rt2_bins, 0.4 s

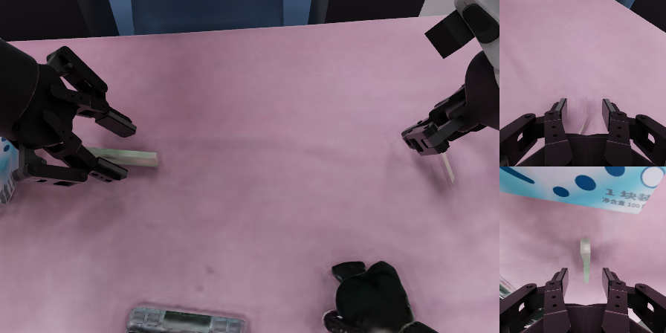R 378 -77 34, 6 64 -77, -99 11 0, 41. L 354 247 35, -27 -21 -94, -63 78 0, 42. Camera 649 48 542, -44 2 -90, 2 100 1

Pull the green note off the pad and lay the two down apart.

0 128 118 168 128 127 127 1 133 131 168 128 127 128 1
